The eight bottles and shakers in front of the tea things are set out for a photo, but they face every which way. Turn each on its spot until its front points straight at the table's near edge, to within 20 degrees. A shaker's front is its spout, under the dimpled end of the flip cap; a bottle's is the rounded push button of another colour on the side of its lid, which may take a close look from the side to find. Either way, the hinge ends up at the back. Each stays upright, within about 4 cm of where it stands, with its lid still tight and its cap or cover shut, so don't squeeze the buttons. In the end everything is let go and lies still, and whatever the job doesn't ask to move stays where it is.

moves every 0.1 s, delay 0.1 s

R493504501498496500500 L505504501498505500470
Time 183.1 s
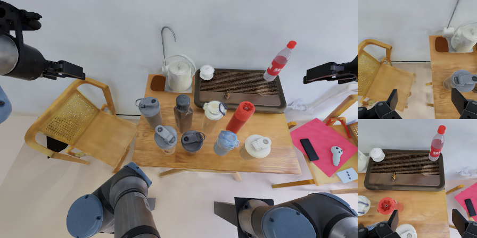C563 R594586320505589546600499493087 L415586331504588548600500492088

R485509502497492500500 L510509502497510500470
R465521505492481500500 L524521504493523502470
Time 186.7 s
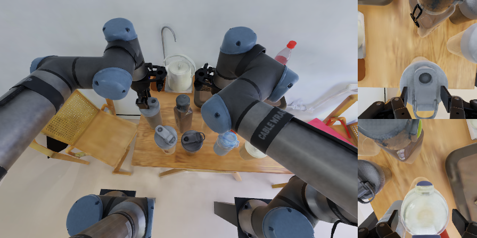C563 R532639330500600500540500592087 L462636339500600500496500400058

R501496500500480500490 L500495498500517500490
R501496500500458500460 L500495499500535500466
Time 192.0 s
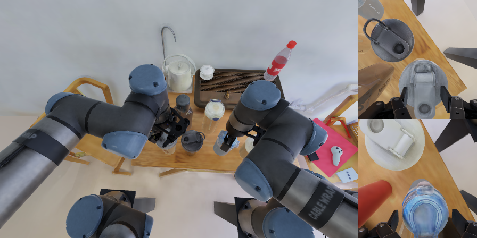C563 R545654302500600500445500417087 L481641304500600500435500424058

R500499500500501500460 L500498500500500500460
R500496500500505500460 L500496500500490500460
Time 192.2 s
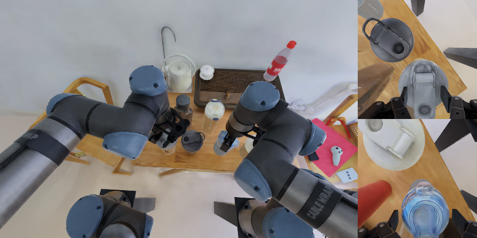C563 R545655302500600500444500417087 L481641304500600500435500424058

R501495500500510500490 L500495500500481500490
R500495500500519500460 L500495500500459500466
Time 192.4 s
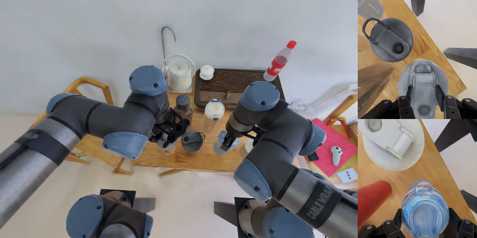C563 R545655302500600500443500418075 L481641304500600500436500423038

R500496500500528500460 L500496500500442500475
R500497500500535500460 L500497500500427500475
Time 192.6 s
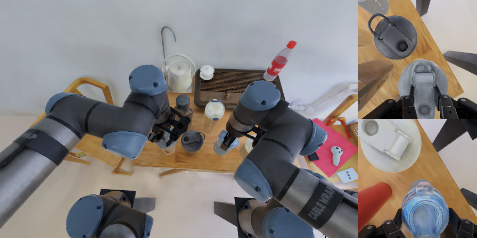C563 R545654302500600500438500421075 L481641304500600500447500415034

R500498500500539500490 L500498501500418500475
R500499501500541500490 L500498501500414500490
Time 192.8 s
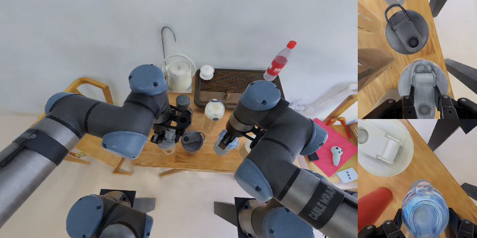C563 R545654302500600500428500430075 L481640304500600500473500404034

R500499501500542500490 L500498501500412500490
R500499501500543500490 L500498501500410500490
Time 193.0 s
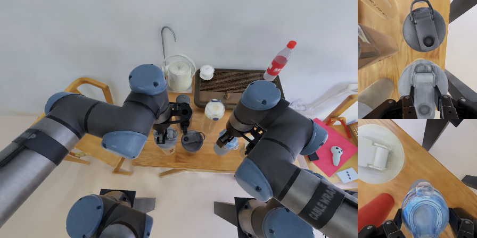C563 R545654302500600500418500443075 L481640304500600500507500400034

R500499501500543500490 L500499500500409500490
R500499500500543500490 L500499500500407500490
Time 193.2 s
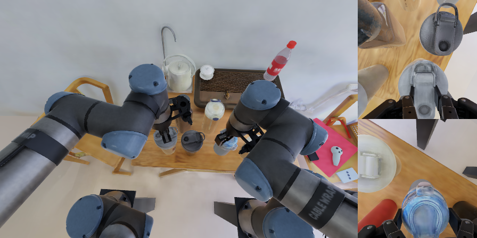C563 R545654302500600500409500458075 L481640304500600500541500409034

R500499500500543500490 L500499500500406500490
R500501500500537500490 L500501500500416500490
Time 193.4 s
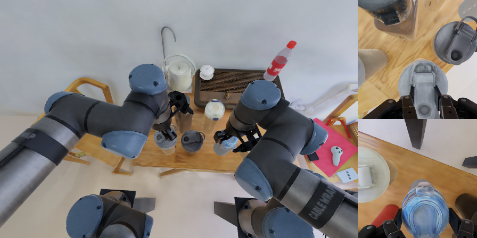C563 R545654302500600500403500475075 L481640304500600500569500428034

R500503500500532500490 L501502501500426500490
R501502501500522500490 L501502501500446500490
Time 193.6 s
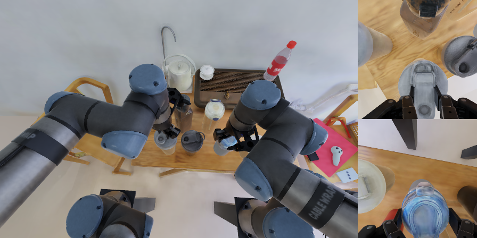C563 R545654302500600500400500491075 L481640304500600500590500456034

R501502501500514500490 L501502501500465500490
R501502500500508500490 L500502500500481500490
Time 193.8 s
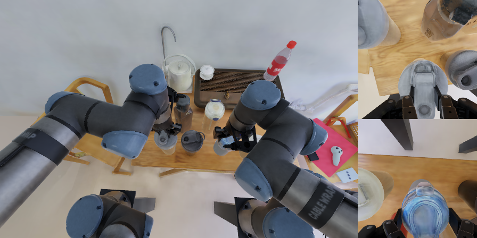C563 R545654302500600500400500502075 L481640304500600500598500481034

R501501500500504500490 L500501500500491500490
L500501500500496500490
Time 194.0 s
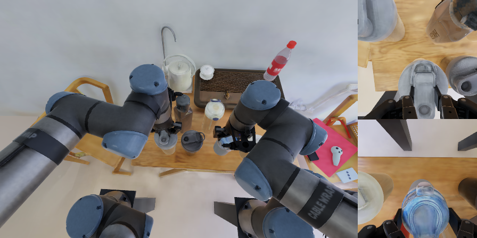C563 R545654302500600500400500506075 L481640304500600500600500490034

hold
hold
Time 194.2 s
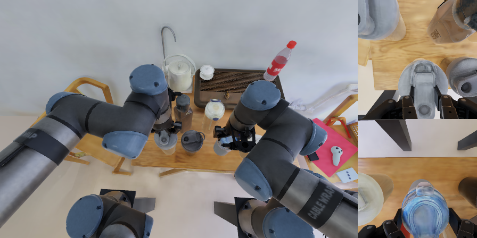C563 R545654302500600500400500507075 L481641304500600500600500492034

R500501500500500500514 L500501500500500500524
R500501500500500500512 L500502500500500500524
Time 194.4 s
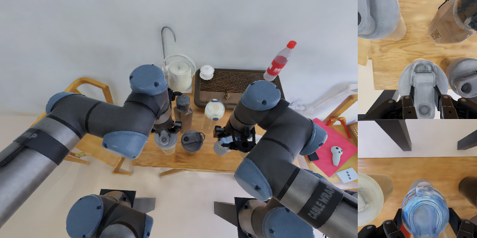C563 R545654302500600500400500507075 L481641304500600500600500493034

R500492500500499500512 L501492500500500500524
R500483500500499500512 L501483500500500500524
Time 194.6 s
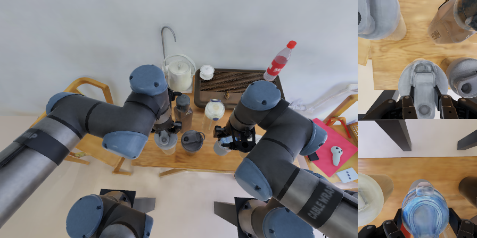C563 R545654302500600500400500508075 L481641304500600500600500493037

R508468499500513500511 L514469499500518500518
R516454497500527500500 L527457499500536500500
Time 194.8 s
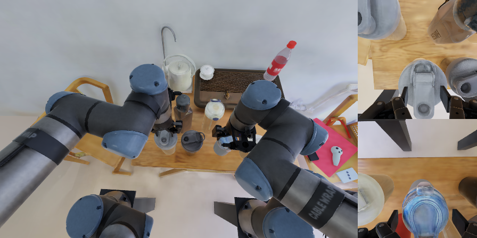C563 R545653302500600500400500508087 L481639304500600500600500493057

R537458493500547500500 L546461498500556500500
R556465490500562500500 L560468497500571500500
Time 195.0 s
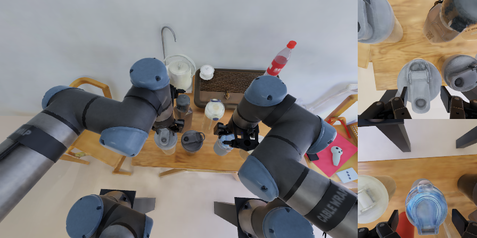C563 R547648301500600500401500516087 L483635304500600500598500482058

R570480487500571500474 L567490496500579500500
R578493485500576500474 L569510496500584500500
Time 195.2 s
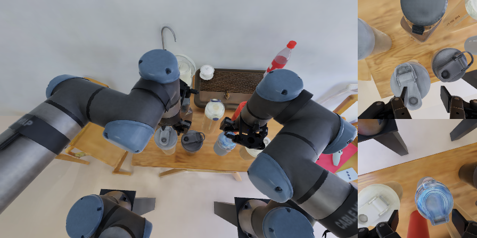C563 R553644300500600499408500539087 L490631303500600500590500456058

R572501486500569500474 L557525496500577500500
R564505486500561500490 L545534497500569500500
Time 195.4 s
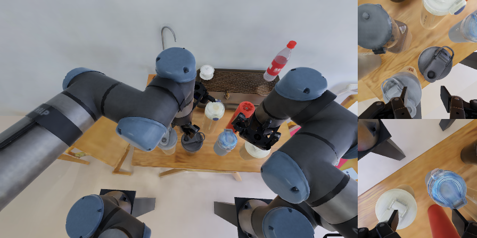C563 R562642299500600500425500566081 L498631303500600500570500428058

R547505490500544500486 L530531498500552500500
R533504492500531500500 L518525498500537500500
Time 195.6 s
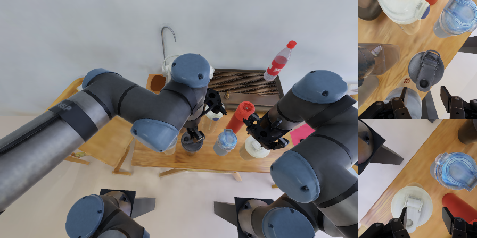C563 R570643297500600500445500583061 L504635303500600500545500411058

R520502495500518500500 L510517499500522500500
R511501497500510500500 L505510499500513500500
